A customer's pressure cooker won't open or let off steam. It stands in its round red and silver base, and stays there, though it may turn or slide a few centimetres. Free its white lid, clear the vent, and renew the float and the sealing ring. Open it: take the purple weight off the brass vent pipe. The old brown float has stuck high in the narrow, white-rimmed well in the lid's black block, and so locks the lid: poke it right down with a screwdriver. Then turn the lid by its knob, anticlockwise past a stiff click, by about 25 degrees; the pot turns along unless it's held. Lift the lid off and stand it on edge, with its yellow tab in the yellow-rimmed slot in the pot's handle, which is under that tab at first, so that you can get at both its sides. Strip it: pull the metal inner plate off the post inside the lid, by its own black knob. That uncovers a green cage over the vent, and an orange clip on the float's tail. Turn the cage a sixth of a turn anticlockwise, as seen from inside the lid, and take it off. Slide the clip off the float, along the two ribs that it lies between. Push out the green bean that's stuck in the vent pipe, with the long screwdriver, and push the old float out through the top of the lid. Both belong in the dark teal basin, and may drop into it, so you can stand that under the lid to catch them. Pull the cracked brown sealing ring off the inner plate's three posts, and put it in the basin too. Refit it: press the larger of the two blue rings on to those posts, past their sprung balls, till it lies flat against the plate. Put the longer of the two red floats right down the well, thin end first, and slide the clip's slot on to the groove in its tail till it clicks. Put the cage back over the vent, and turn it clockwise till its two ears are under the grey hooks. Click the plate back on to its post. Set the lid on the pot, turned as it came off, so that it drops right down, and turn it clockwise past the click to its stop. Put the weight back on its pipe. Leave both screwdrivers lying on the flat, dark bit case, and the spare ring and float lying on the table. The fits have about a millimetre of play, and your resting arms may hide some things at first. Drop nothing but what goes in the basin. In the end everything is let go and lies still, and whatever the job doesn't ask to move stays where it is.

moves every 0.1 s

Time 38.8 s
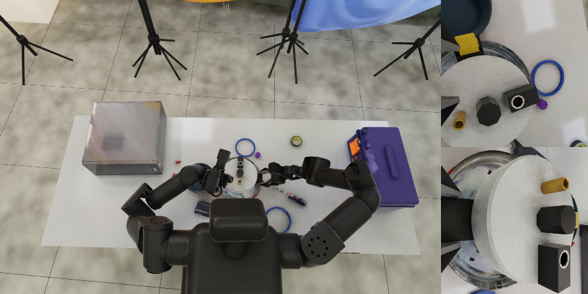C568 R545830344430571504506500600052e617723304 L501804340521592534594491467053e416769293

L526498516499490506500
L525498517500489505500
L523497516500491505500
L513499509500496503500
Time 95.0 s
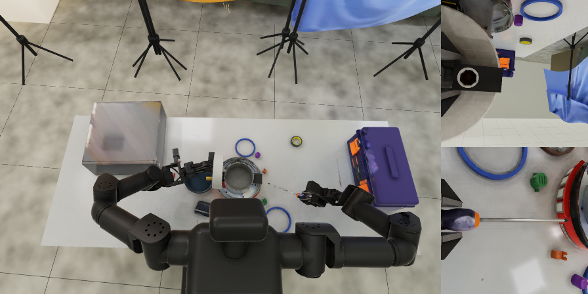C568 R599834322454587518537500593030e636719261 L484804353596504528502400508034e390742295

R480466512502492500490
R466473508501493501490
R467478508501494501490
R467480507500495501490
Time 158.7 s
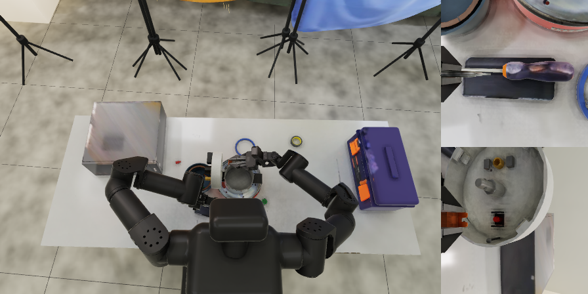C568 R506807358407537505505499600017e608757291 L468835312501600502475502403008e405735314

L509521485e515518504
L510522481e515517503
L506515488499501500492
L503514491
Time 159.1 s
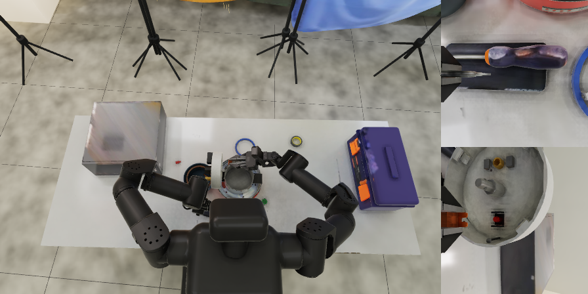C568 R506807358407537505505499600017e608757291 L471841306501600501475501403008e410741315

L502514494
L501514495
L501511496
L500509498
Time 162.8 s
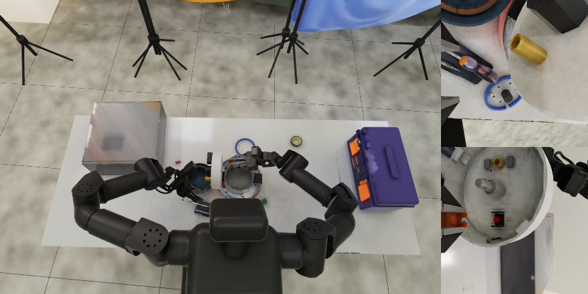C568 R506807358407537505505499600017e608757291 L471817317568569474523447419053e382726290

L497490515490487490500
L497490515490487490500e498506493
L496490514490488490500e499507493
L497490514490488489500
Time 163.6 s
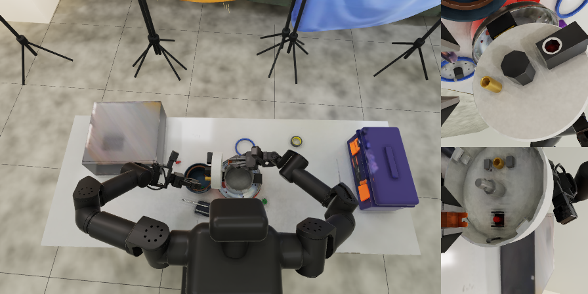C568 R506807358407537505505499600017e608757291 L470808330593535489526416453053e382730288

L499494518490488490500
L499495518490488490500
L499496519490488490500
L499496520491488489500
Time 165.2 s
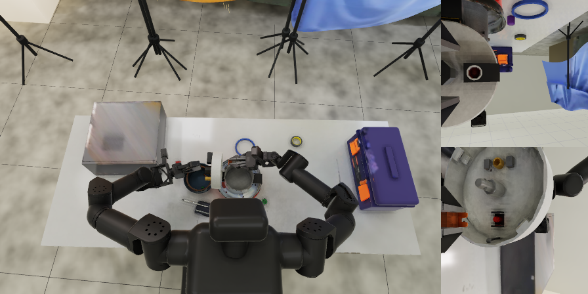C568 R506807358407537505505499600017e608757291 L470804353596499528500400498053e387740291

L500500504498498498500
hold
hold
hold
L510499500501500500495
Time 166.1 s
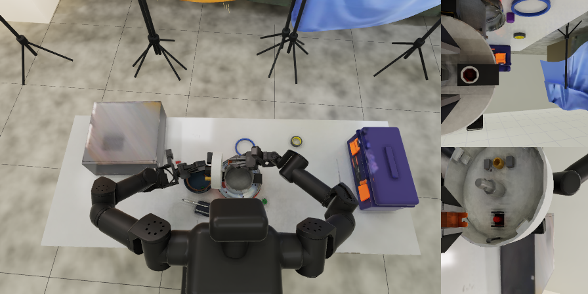C568 R506807358407537505505499600017e608757291 L477804353595498530498400499048e389742292

L512498499
L508499500
L507499500
L507499500
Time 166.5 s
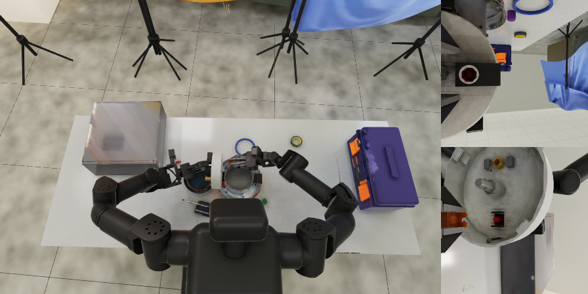C568 R506807358407537505505499600017e608757291 L480804353595498530498400499048e390743293

L508499500
L508499500
L507499499
L504499499500500499460
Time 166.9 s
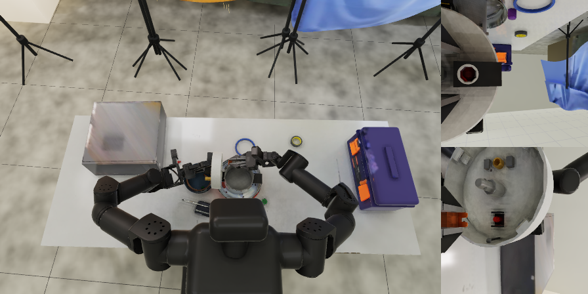C568 R506807358407537505505499600017e608757291 L483804353595498530498400499042e390744293

L502499500500500499460
L501500500500500500464
L501500500500500500467
L501500500500500500466
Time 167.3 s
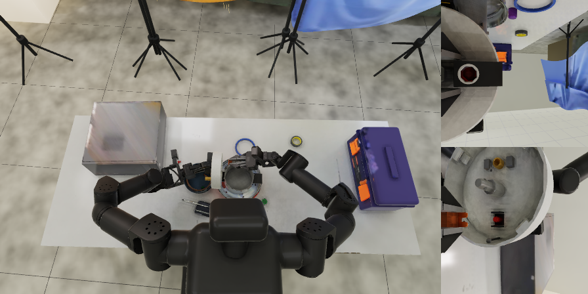C568 R506807358407537505505499600017e607758291 L483804353595498530498400500034e391744293

L500500500500500500466
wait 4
R491501500
R484502500
R482502499
R490503500
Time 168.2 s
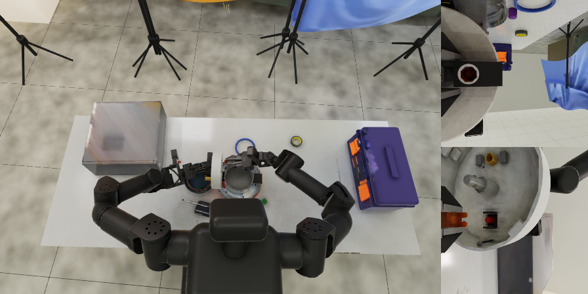C568 R501807358407537505505499600017e605759293 L483804353595498530498400500034e391744293

R492502500500500499490
R492503501
R491501500
R492501500
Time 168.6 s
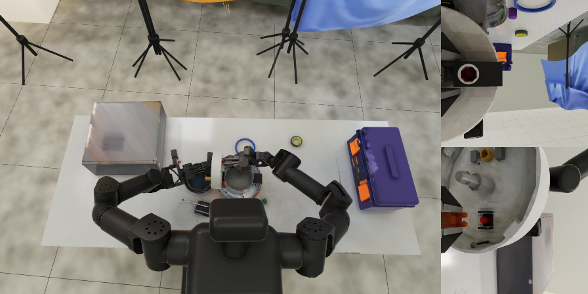C568 R498808358407537505505499600017e603760294 L483804353595498530498400500034e391744293

R493502500
R492502500
R493503500
R496502500
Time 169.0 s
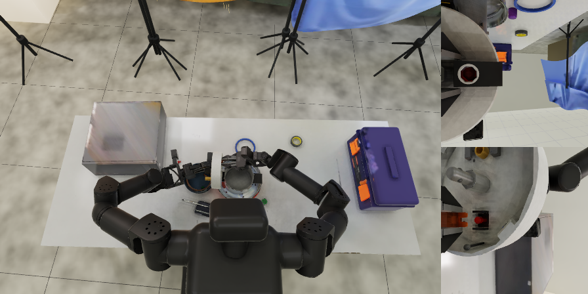C568 R495808358407537505505499600017e601760295 L483804353595498530498400500034e391744293

hold
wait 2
R497502501
R494502501
R494502500
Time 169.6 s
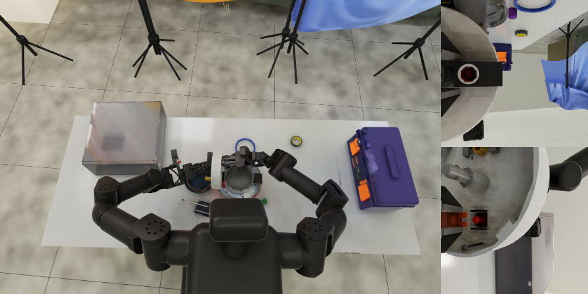C568 R494809358408538505505499600017e600761295 L483804353595498530498400500034e391744293

R494502500
R493502500
R494501500501500499490
R497499501
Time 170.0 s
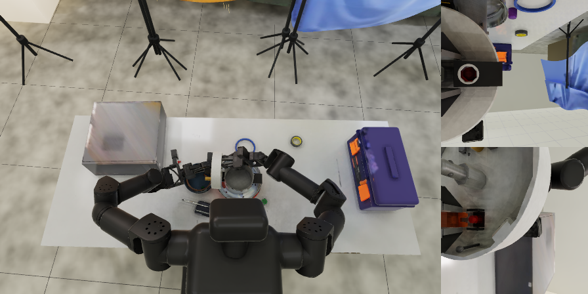C568 R492809359408538506506498600017e599761296 L483804353595498530498400500034e391744293

R499495500
R499494500
R500493500
R500493500
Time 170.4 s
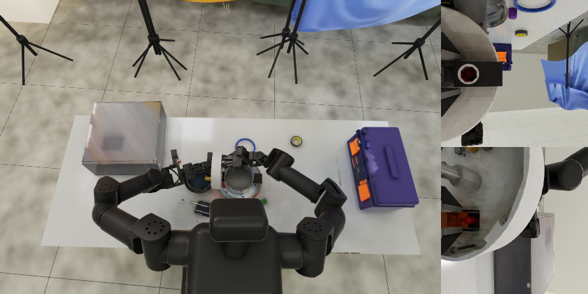C568 R491808358408539506505498600017e599761296 L483804353595498530498400500034e391744293

R500492501
R500492501
R500492501
R500494501
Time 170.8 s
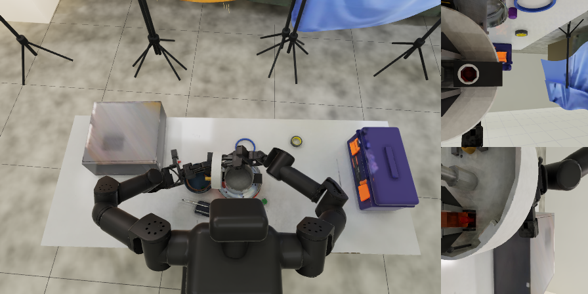C568 R491807358408540506505498600017e600760296 L483804353595498530498400500034e391744293

R500494501
R500494501
R500494501
R500494501
R499494501
R499495501
R500500500500500500490
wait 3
R500498500
R500497501
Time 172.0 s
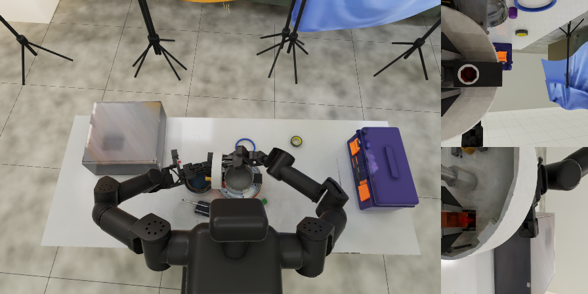C568 R491806358409540506506499600017e600760296 L483804353596498530498400500034e391744293

R500497501
R499496501500500502490
R499495501
R500494501
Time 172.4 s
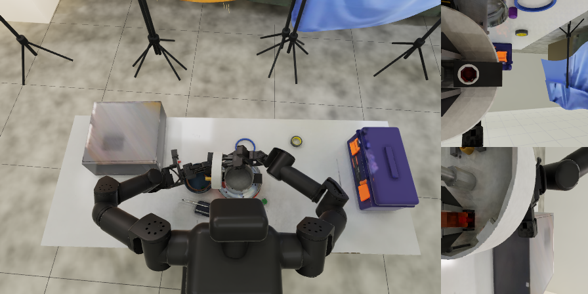C568 R491806358408539506506499600017e600760296 L483804353596498530498400500034e391744293

R500496502
R499497501
hold
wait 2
R500500501500500500514
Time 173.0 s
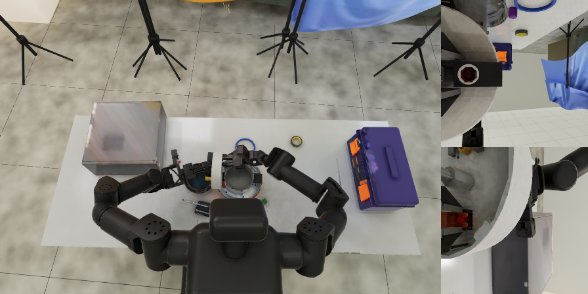C568 R491805358408539505505499600018e600760296 L483804353595498530498400500034e391744293

R500501501500500500510
R500501501500500500507
hold
hold
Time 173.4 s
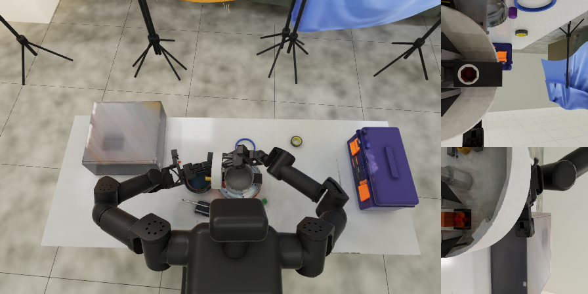C568 R491805359408538505505498600026e600760296 L483804353595498530498400500034e391744293

hold
R515500499
R530499497
R526501499
R524504494499501496500
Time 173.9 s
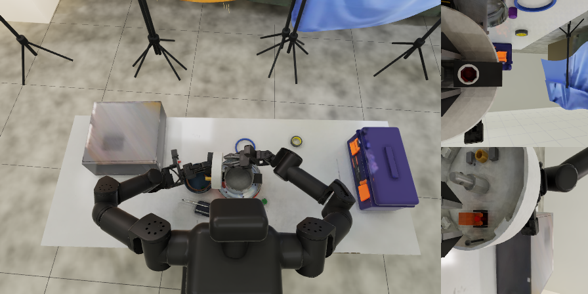C568 R500804358408539506505499600026e606757293 L483804353595498530498400500034e391744293

R528505487499501493500
R528506489499502493500
R524509485498503489520
R525513479497503485520
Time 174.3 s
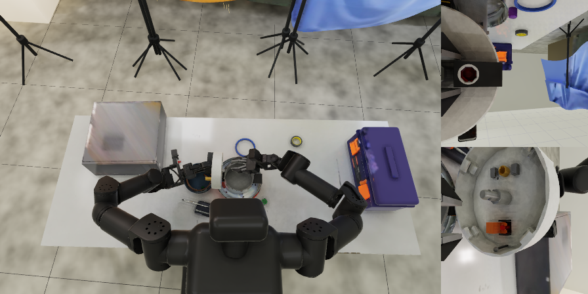C568 R510808353415552508509500600037e614752289 L483804353595498530498400500034e391744293

R519509483498501489513
R519508483498502488500
R525511479497503484500
R517506484498502490500
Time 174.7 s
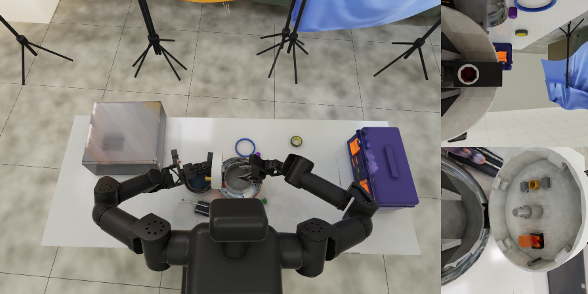C568 R519811346426567508513502599045e620746287 L483804353595498530498400500034e391744293

R516504485498502489500
R523508480497503484500
R526506479497503482500e505493497
R525506478496503482500e502497500
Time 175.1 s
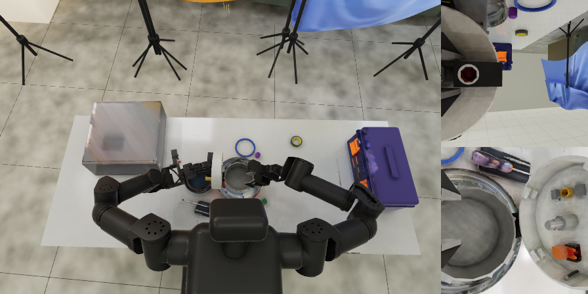C568 R528815338444582507519504598045e622743286 L483804353595498530498400500034e391744293

R524508479497503482500
R524513480497503482500
R522518480497503484500
R520521480497503485500
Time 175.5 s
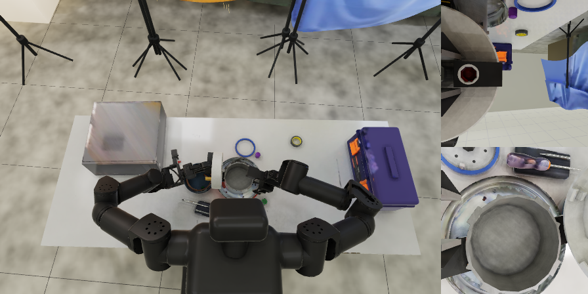C568 R539821330467594506525503597045e620744288 L483804353595498530498400500034e391744293

R515517484498502489500
R513519484498501490500
R517524484497502488500
R515525483497502489500
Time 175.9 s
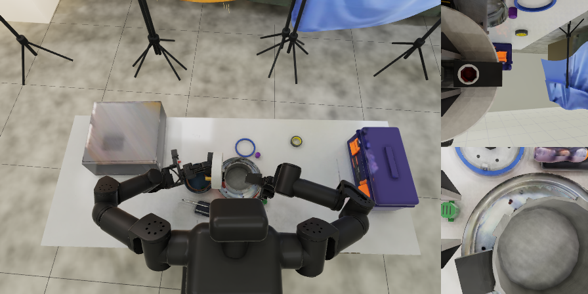C568 R545829325483598504529501596045e617749289 L483804353595498530498400500034e391744293

R509515489498502493500
R508513490498502495500
R509513493499502494500e495501505
R509513492498501494500e495500507
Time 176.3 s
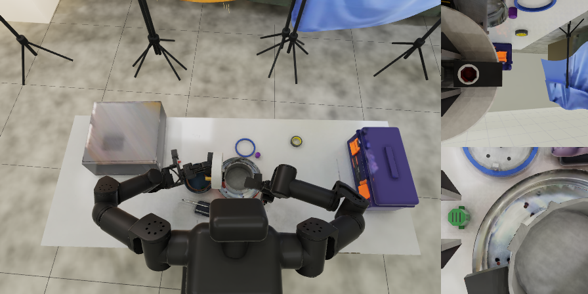C568 R548834321491600502531501595045e614752289 L483804353595498530498400500034e391744293

R508510496499500495500
R507508495499501496500
R505508494499501497500
R504507496499501497500e498498505
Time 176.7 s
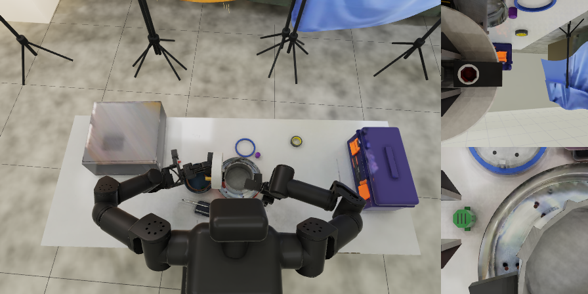C568 R550837319496600501532501595045e613753290 L483804353595498530498400500034e391744293

R505506496499501497500e498496507
R506506498500500497500
R504505497500500497500
R502503497
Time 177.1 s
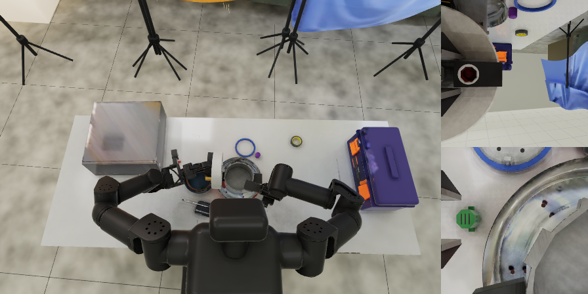C568 R552839318500600501533499594045e612752292 L483804353595498530498400500034e391744293

R501502498e500497503
Re501496503
R502500501
R502501500
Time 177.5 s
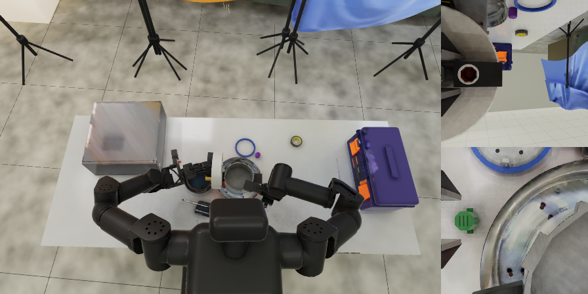C568 R551839318500600500533500594045e611752293 L483804353595498530498400500034e391744293

R502501500
R502501499
R502500499
R503509499500500500494
R503517499500499500494
R505519497
R504515498
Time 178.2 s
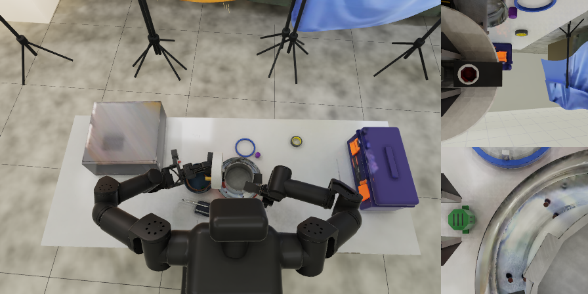C568 R552844318499600501532500595040e611752293 L483804353595498530498400500034e391744293

R503510499e498494509
R501508498e497493510
R503507501
R502508500
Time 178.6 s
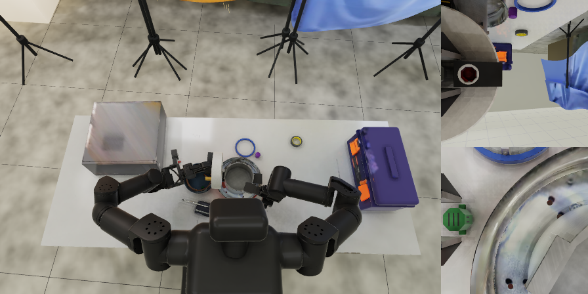C568 R552848318499600501533500595040e611750295 L483804353595498530498400500034e391744293

R501508499
R501508498
R501507498e497497506
R501504498499499499460e498496506
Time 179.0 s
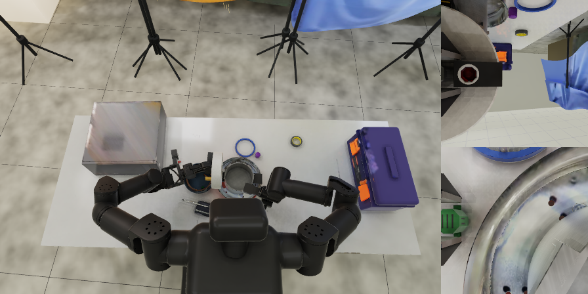C568 R552851318499600500532500595033e610750296 L483804353595498530498400500034e391744293

R502501501500499499460
R501500500500500499473
R502501499500500499473
R501501499500500500473
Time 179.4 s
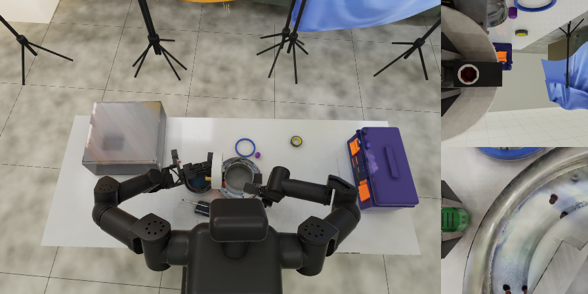C568 R552851318500600500532500595027e610750297 L483804353595498530498400500034e391744293

hold
R501501498
R502501498
R502501499
R502501499
R502500498
R502500498
R502501499
R500485498499500503490
R499470497499501507490
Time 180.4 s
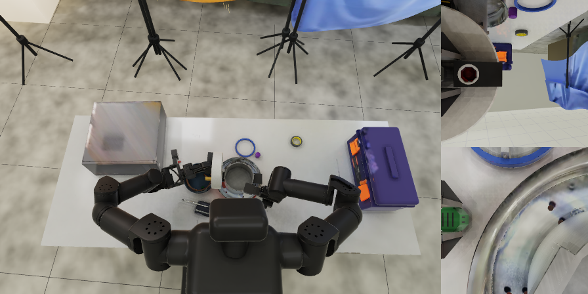C568 R552847317496600499532502595027e612748295 L483804353595498530498400500034e391744293

R498471499499502513490
R497480498499502517490
R500485495499503517490
R499486492498503517490
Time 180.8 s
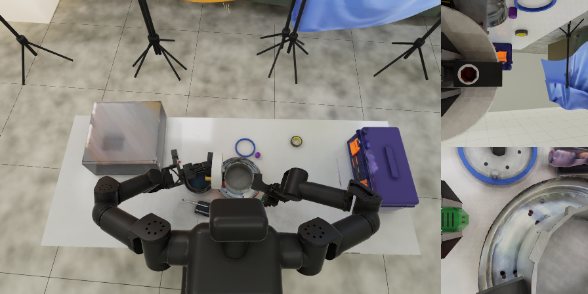C568 R549838317471596499534511594027e623738287 L483804353595498530498400500034e391744293

R496485494498503518490
R494484493497503518490
R491482495497503517490
R488481498498503517490
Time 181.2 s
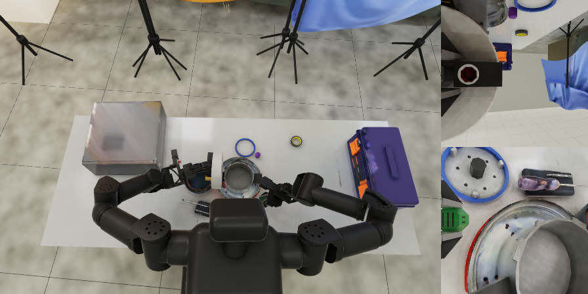C568 R544830315446584498532523592027e629733278 L483804353595498530498400500034e391744293

R483479500498504518490
R481478501498504518490
R478478504498503517490
R477479506498503517490
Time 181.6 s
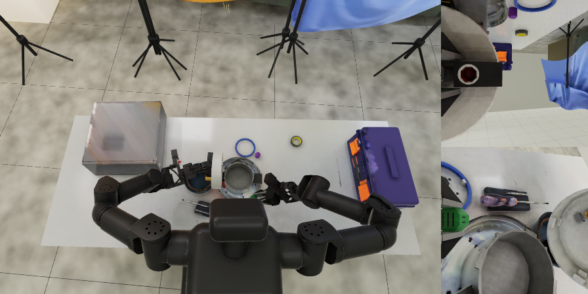C568 R534820317425566500529533590027e630732275 L483804353595498530498400500034e391744293

R476481510498503518490
R475484510498503518490
R474486513498503518490
R473487515498502518490
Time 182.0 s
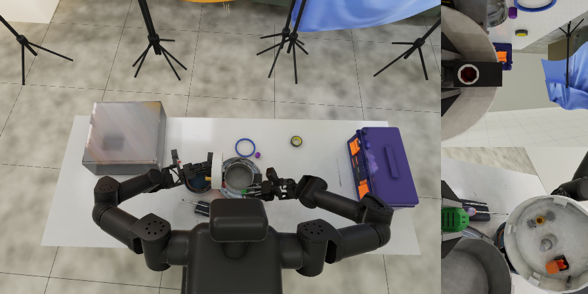C568 R523812323410543502522541588027e627738277 L483804353595498530498400500034e391744293

R473488517498502518490
R472489517498502518490
R472490517498502518490e479532506
R472489518498502519490e476533505
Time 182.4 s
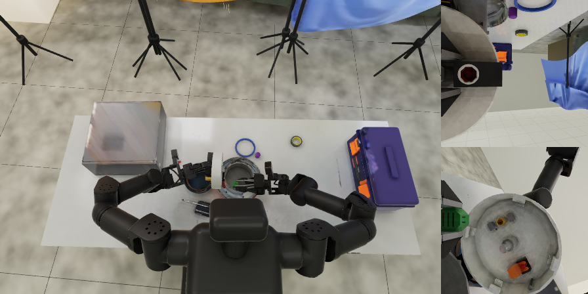C568 R512806330402517503511547587027e620748282 L483804353595498530498400500034e391744293

R485495511498502511490
R485499506498501506490
R482497507499501507490
R479495506500501507490
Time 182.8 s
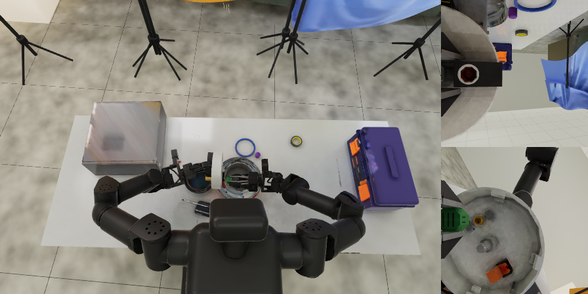C568 R504804334400505505506550587027e614755284 L483804353595498530498400500034e391744293

R484499503499500503490
R487500501
R489501501
R491501501
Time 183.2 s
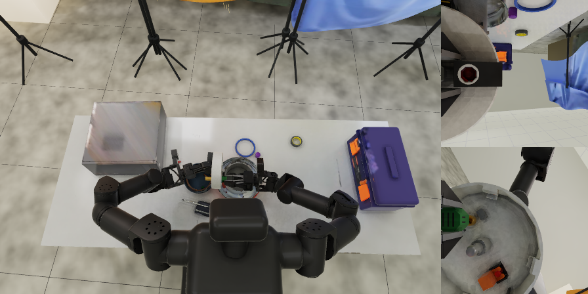C568 R499803335400503505505550586027e611758285 L483804353595498530498400500034e391744293

R492501500
R492501500
R492501499
R493501499
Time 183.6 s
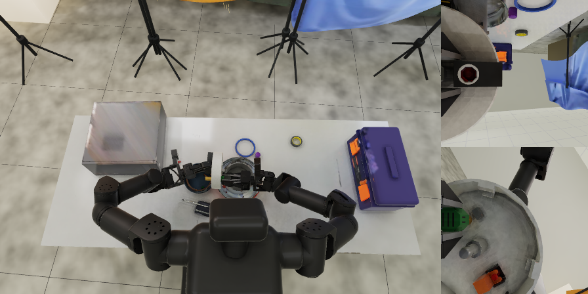C568 R496803335400503505506550586027e609759286 L483804353595498530498400500034e391744293

R496502499
R498502499e498504497
R499502499
hold
